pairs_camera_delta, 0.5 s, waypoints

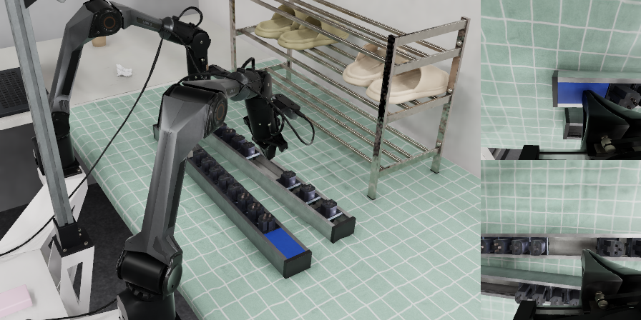R 71 -15 1286, 19 69 70, 58 50 -64, 0. L -112 -134 1533, 1 83 56, 57 45 -68, 0. Camera 777, 0 -84 -54

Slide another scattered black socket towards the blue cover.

R: position x=+53 y=+35 z=-52 rotation rx=-0.7 ry=-1.1 rz=+1.1 | L: position x=-14 y=+26 z=+6 rotation rx=-2.3 ry=-2.5 rz=+3.2
